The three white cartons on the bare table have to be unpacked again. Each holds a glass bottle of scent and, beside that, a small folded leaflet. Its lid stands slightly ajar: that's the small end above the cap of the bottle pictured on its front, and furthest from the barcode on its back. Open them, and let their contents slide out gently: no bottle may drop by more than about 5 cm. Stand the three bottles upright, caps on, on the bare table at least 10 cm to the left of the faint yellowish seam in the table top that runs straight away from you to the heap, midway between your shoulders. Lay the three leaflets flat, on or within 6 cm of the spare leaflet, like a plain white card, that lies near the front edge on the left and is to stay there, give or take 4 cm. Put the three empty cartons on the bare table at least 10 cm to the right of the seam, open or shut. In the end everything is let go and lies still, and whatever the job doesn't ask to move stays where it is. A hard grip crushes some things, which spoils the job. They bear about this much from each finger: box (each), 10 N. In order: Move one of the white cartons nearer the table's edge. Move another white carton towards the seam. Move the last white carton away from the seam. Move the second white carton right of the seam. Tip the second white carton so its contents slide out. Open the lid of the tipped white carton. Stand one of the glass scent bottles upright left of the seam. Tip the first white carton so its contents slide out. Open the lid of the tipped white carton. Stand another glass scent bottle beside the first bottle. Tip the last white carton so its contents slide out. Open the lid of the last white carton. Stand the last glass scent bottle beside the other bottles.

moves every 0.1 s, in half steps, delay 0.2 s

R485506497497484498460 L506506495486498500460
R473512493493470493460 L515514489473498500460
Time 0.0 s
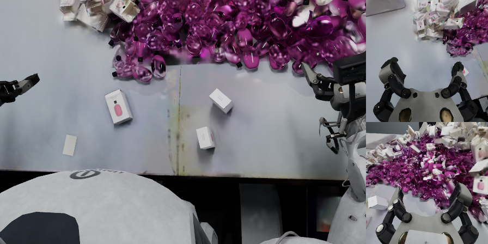C576 R541665306479525594598501522121e523649174 L366663308523560577596498472120e372649187

R474516492492466490460 L523508492470500501460
R471516492491466491478e587472508 L522510493470500501478e433488536
R471518492491466491490e598462510 L521508495470500501490e422480538
R466520489491462491500 L518514488469500503500
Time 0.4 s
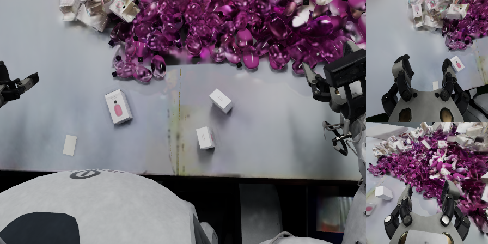C576 R535666305461529587591498541073e533647175 L369667305522573564597493476072e367649193

R466520489490462493500 L520514489470500501500
R470516494491464491500e586458534 L521514491468500500500e399446549
R470516494492466490500e590448539 L519514491469498503500e379420554
R469520488490464490500 L514518488467500506500
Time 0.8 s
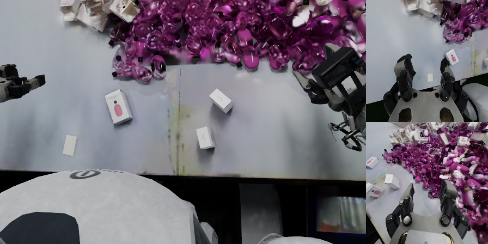C576 R528669303442537572577497564068e549641180 L373669303521586546597487479067e353644202

R468520487490464493500 L518518488466500503500
R470516494491464491500 L516516492469498503500e434422576
R469516495493464493500e568444570 L516516492468498504500e449424579
R469516495494464491500e568436577 L517516493468498504500
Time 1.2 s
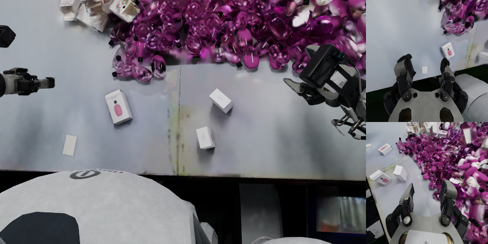C576 R521673301428544553558497582068e564632189 L378673300521595524597483485067e334629215

R471524489491464489500 L521516495469496505500
R470520491491464491500 L523516494469494505500e490444584
R471518496496464492500e542428600 L523514494469494505500
R476520496499462494500e529436601 L523514499471494506500
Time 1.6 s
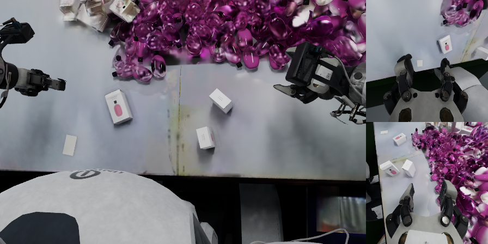C576 R514676299419550530534499594068e575623204 L383676297519598502598481492067e328617231

R477520494499460494500 L527516500471494506500
R474518499501460496500e501454606 L528516498471494506500
R473518500501456496500e491454616 L528516498469494505500
R473520500502450494500e480454625 L529516501469494505500
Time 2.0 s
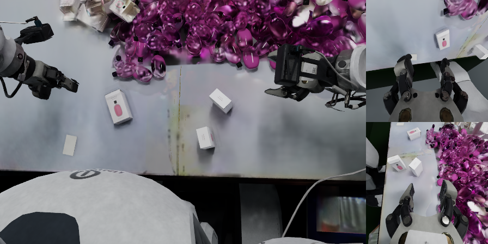C576 R508680297415552510512500599068e579613222 L389680295517597480599483501067e330609247

R471522499502446494500e468458632 L529518501475492507500
R476522500503444492500e458464629 L526520501481490509500
R478522504503448492500e450476616 L528522498491486509500
R477520508503460492500 L528522498500484510500
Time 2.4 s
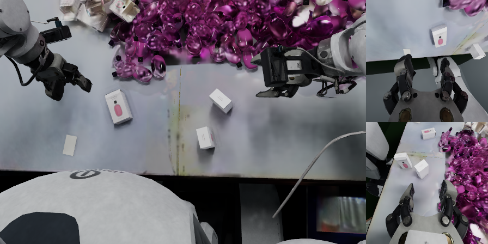C576 R501683295415552486484500599068e576609239 L395683295515591462599487510067e337605260

R472522502501464496500 L531522495509482511500e504496508
R470520498500462497500 L533524494516480512500e501462516
R482512502501478498500e458486553 L516514494511492508500
R486512502501482498500e458482549 L502512497510494510500
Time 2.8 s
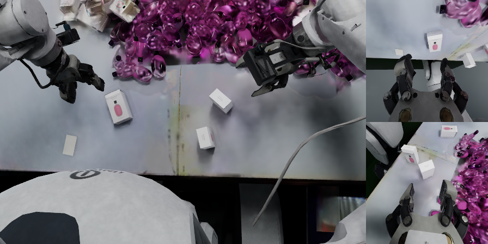C576 R496687295425555462454500589068e566607258 L402688295515593467597493524067e340605264

R491516499501476496500 L512514501513486509500
R483514500500476497500 L507514500512488514500e523428536
R490508500500488500500 L499508502508496510500
R493508500501490498500 L502506501507498507500
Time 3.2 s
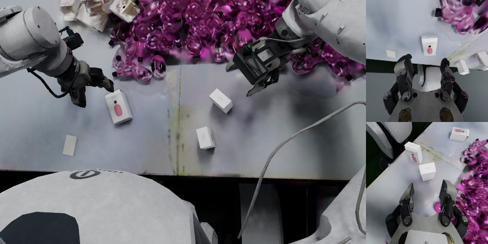C576 R492690295433555451441500580068e557605268 L406691294513596475595496532067e341594268

R494510498500488497500e465488529 L507508497507494505500
R488508499500488500500e458486532 L508508496507494505500
R494508501500486497500 L507508497507494505500
R496508499500488497500 L507508497507496505500
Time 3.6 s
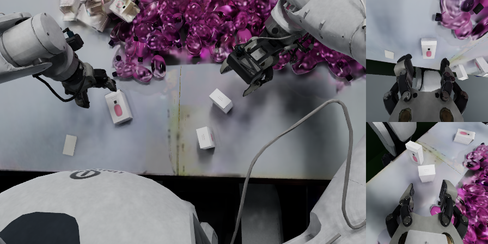C576 R490691295437555445434499575068e550605273 L407692294509598481593498536067e344589271

R491508499501488498500 L508508496505496506500e514488512
R496506499500492500500 L505506496e515482513
R498504499e484492508
R501504498e491490506
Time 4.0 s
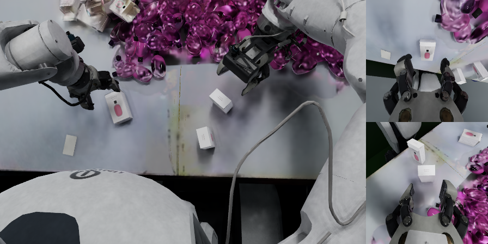C576 R489692295442556441429500570068e545605276 L409694294507599485592499540067e346588273

R503504500
R502500501
hold
hold
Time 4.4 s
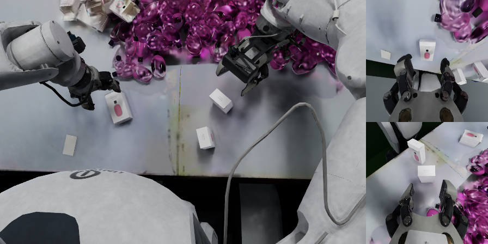C576 R488693295443555440428500569068e543604277 L409694294506599486592500540067e347587274

hold
R495518494 L503518492
R489534485 L506538485500504500500
R485540477500498500495 L506548475498508499500
R480536476500498500495 L504550476500508500500e528504520
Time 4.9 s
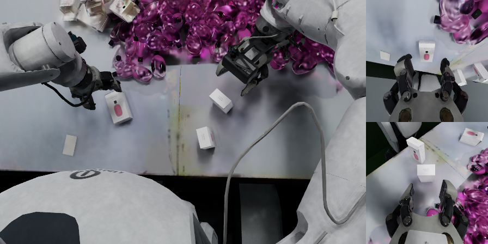C576 R488695294443556440428500569068e542605277 L409696294506599487592499539067e348587274

R479532478500500500494 L504548481499504502495e533500523
R481526479 L498540489499502502495
R484520481e488504504 L497532493500500500494
R484514484e487500505 L499528492
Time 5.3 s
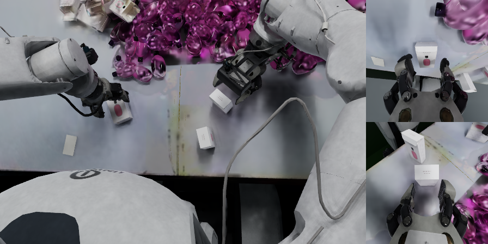C576 R485702290443556440427500569061e541609277 L411706290506599486593499536064e352589278

R492514484 L500522493e526494516
R492510487 L501520496e529488518
R492506490 L494510501
R496502495500500500495 L497504500500500503495
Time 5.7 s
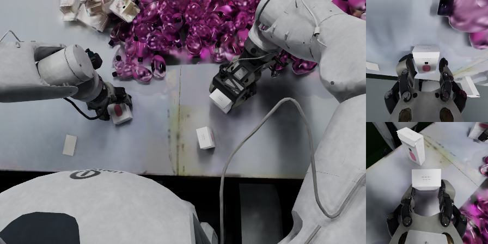C576 R482705288443556440427500569060e539610277 L411711289507599486593499536060e355591279

R498500499500500500495 L500500500500500500495
R498500499500500500494 L498500499500502500494
R498500499500500500494 L498500499500500500494
R498500499500500500494 L498500499500500500494
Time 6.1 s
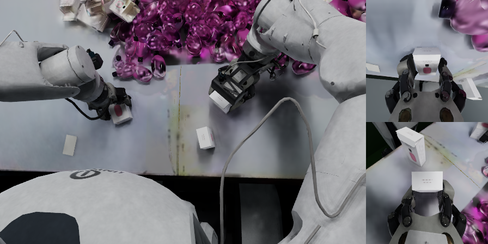C576 R481705287443556440427500569055e539610277 L411712289506599486594499535055e357590280

L500500500500500500495
hold
hold
hold
